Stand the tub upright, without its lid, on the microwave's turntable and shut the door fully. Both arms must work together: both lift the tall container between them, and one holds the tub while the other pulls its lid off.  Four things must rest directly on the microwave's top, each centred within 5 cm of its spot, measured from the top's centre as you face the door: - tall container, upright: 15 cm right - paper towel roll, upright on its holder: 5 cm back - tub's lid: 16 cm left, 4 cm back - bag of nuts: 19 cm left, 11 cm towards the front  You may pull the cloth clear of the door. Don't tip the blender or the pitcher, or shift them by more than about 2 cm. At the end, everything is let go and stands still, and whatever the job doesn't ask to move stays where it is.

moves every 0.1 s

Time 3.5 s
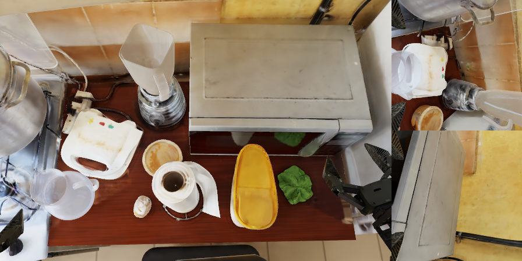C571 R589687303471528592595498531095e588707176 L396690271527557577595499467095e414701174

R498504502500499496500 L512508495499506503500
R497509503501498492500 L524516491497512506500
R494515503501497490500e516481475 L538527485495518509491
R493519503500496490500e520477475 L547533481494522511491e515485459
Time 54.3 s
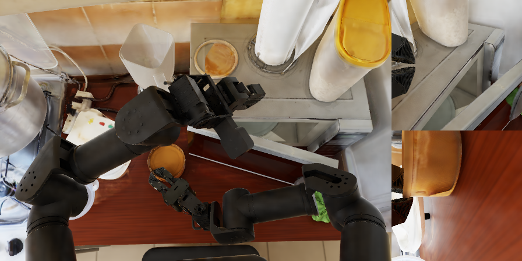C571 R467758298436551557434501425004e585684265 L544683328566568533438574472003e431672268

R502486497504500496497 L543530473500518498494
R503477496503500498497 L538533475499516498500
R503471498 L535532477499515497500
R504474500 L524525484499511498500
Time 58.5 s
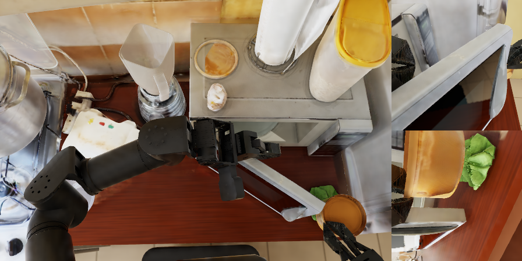C571 R594739259461551577413506451004e640630195 L557710299577564505436577497000e429679264

R501502498 L482503463499509500500
R501502498 L481503467499509500500
R502502498 L481503469499508500500
R502501498 L484502474499506500500e486504491
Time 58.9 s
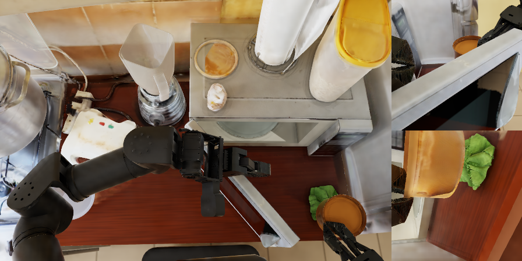C571 R594739259461551576413506451004e640630195 L551710288577564497436577504000e422679261

L487502478499505500500e489504492
L494501487499503500500
L498500495
L500500498
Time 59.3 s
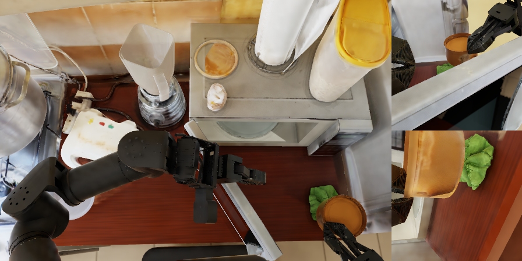C571 R594739259461551576413506451004e640630195 L548711282576565494436576507000e420680259

L500500498
hold
hold
hold
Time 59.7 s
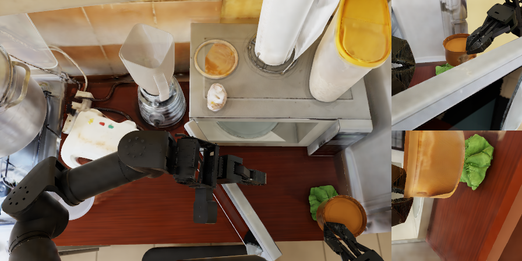C571 R594739259461551576413506451004e640630195 L548711282576564493436577506000e419680259

hold
hold
R497499514500495500498 L500486500
R494497529500489500498 L500472500
R482492544501484500498 L488466495500498496500
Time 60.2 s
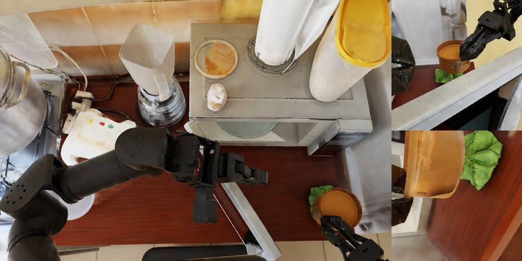C571 R592740265452553570419504442004e640630196 L547704281577564493437577505000e417678258

R470492549502481500498 L475467488500496492500
R458489551503484501498 L459481479501493491500
R454490550503488501498 L451491473503490492500e439502441
R451490548502493501498 L449509472504486494500e438495426
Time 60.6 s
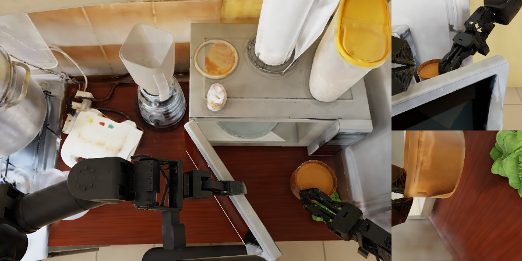C571 R576738282440553559432505427004e641635202 L531696273584554506446584502000e398676241

R452490549 L452519473504482495500
R452489550503503501498 L466537481499481496500
R454489552503507501498 L482548491495482495500
R455489552502511502498 L494543495493487495500
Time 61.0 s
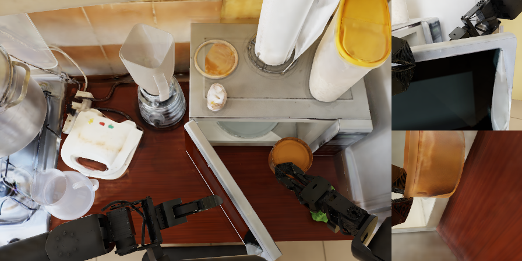C571 R560738302446554565425505434004e640646213 L519709270583546530454588490000e385672218

R457489554502515502498 L500532496493492496500
R460491551502513502498 L501516499496496498500
R462492549502510501498 L500507498e502507494
R470496545502505501498e482537531 Le501505495
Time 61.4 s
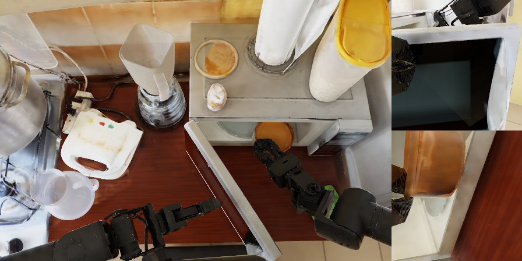C571 R548737319460554574414505449004e636658228 L519715269583546532457589484000e386675215

R471496541e482533525
R478503537
R477505536
R477499539
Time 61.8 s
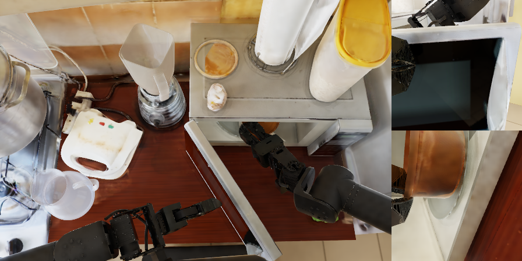C571 R538740335459553574414505450004e627670238 L519715270583546532458589484000e386675215

R477498540
R483502530
R487506521
R492509512
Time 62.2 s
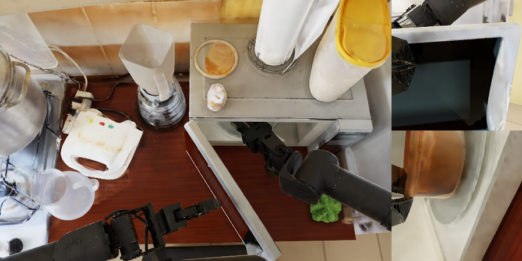C571 R532742345459552575414505450004e620675245 L519715269583546532458589483000e386676215

R494510508
R496505504501500500526
R498503500500500499526
R499503498499500499520
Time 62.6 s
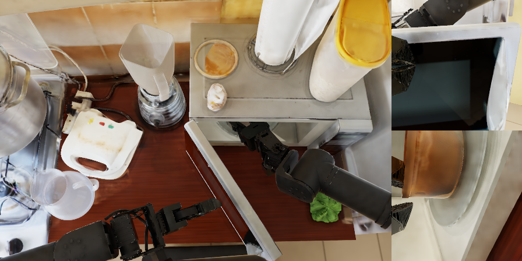C571 R531744347459551576414505450023e619676246 L519715269583546532457589484000e386676214

R499503498499500500508
R503494490
R507486483
R516484473
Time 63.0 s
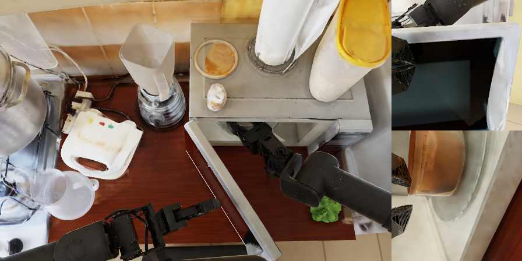C571 R532741344459551575414505450028e621675244 L519715269583546532457589484000e386676214

R521485465
R526492456
R529498450
R532503447
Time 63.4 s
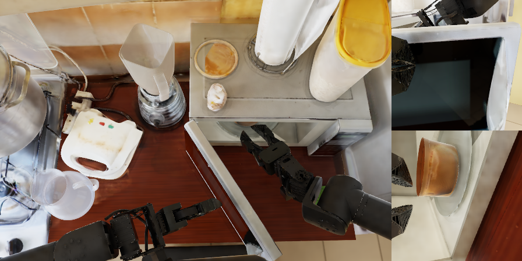C571 R543735326458550576414505450028e633664230 L519715269583546532457589484000e386676214

R533503447
R536503448498501499510
R539503448498502499510
R541504452498502499518
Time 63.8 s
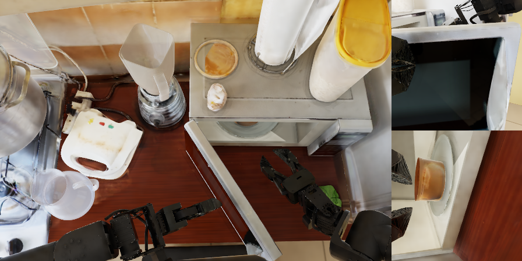C571 R557733307459549577413505451037e640650216 L519715269583546532457589484000e386676214

R541505456497502500513
R533505467497502500513
R524505475498502499508
R511503487499501499505
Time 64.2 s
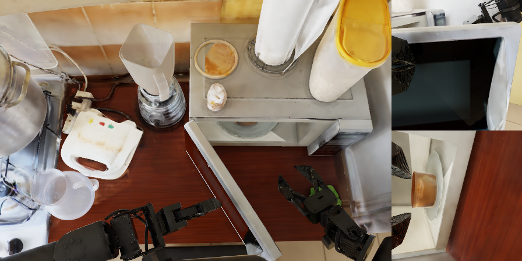C571 R569734296461550577412503453051e641640208 L519715269583546532457589484000e386676215

R504504494
hold
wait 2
R509500490499500500507 L508500504
R517499481499501501507 L515500509
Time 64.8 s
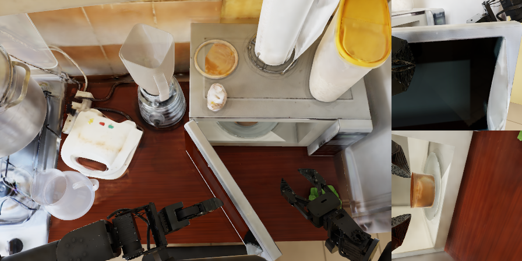C571 R571733293460551577412503453055e641637207 L521716270583546532457589483000e388679216

R529500469499501500516 L520498512501498499500
R536501461499501500513 L521498512501496499500
R542503457498502499521 L527498514500495499500
R542503455497502499515 L532499518499493499500
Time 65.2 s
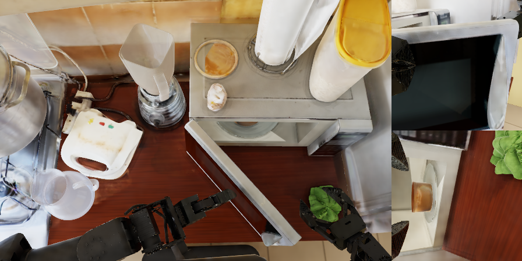C571 R585732279461550577411501454074e640628202 L530716277580546538458589481000e397691220

R539502459498502500519 L532498521500493499500
R536502462498502500514e498488501 L530498521500493499500
R526503471498501499513e499493503 L527498524500493499500e539526509
R518504477498500499508 L526498525500493499500
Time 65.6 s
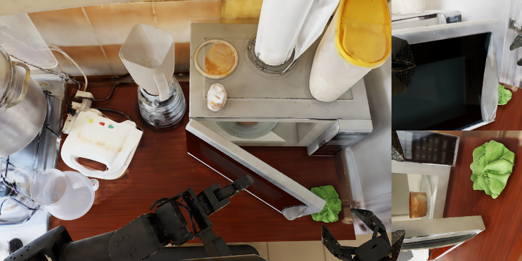C571 R597731266462551577410500456092e639623201 L542715287576545546461589477000e413703225

R509502489 L522499528499493499500
R504502496 L521499529500493500500
L519499532501493500500
L518499532500493500500
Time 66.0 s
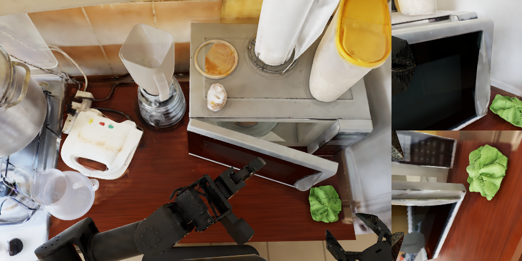C571 R599732264462551577410500456094e639623201 L549716299571546553464589473000e427708231

L514499532500493500500
L513498532500493500500
L509499527500494500500
L506497523501496499500
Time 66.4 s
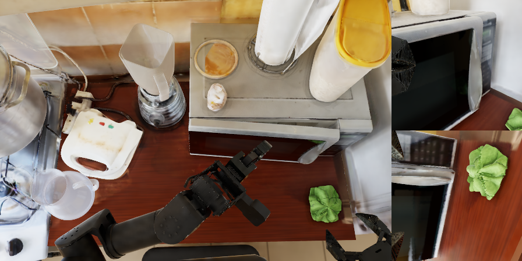C571 R599732264462551577410500456094e639623201 L554716309567546559466589469000e436709235

L502498517501497500500
L501498512
L500498509
L500498506500498500500
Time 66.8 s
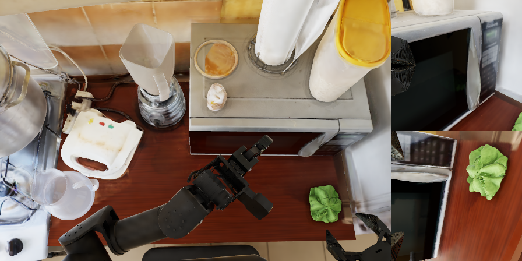C571 R599732264462551577410500456094e639623201 L555716314565546560466589469000e438709237

L495495500
L491492494
L485489482501500499540
L481488470500501499540e478500489
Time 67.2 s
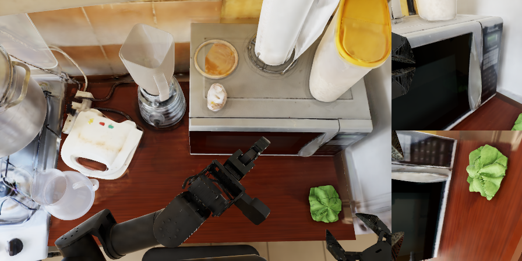C571 R599732264462551577410500456094e639623201 L550712309564545562467589469016e435709234

L480488466499500500540
L481487465500500500540
L487490472500501499540
L490495480499501500540
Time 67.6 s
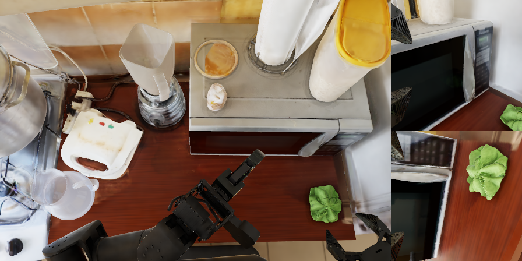C571 R599732264462551577410500456094e639623201 L544708297564545562467589469069e428709229

L495497490500500500531
L499499496500500499519
L500500498499500500509
hold
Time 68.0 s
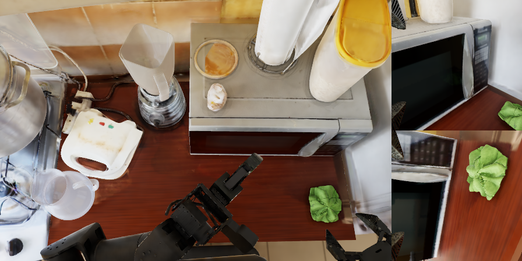C571 R599732264462551577410500456094e639623201 L543708296564546561467589468094e428709228

hold
hold
hold
hold
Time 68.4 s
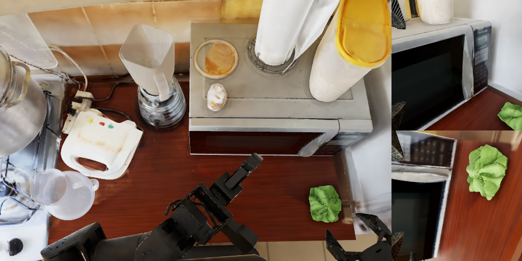C571 R599732264462551577410500456094e639623201 L543707296564546561467589468094e428709228

hold
hold
hold
hold
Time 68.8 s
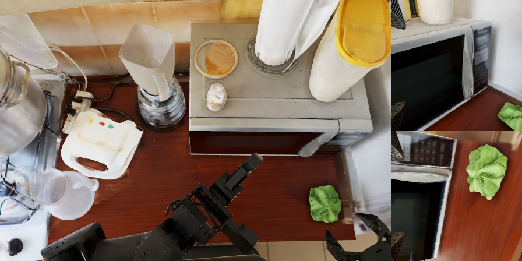C571 R599732264462551577410500456094e639623201 L543707296564546561467589468094e428709228

hold
hold
hold
hold
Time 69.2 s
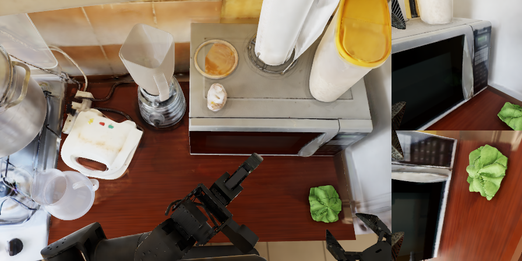C571 R599732264462551577410500456094e639623201 L543707296564546561467589468094e428709228

hold
hold
hold
hold
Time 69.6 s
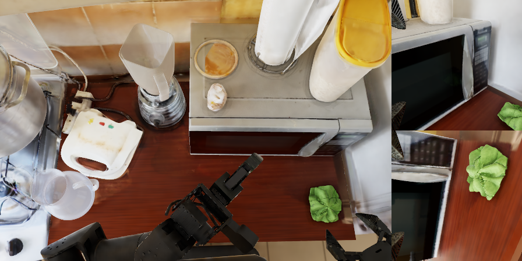C571 R599732264462551577410500456094e639623201 L543707296564546561467589468094e428709228

done
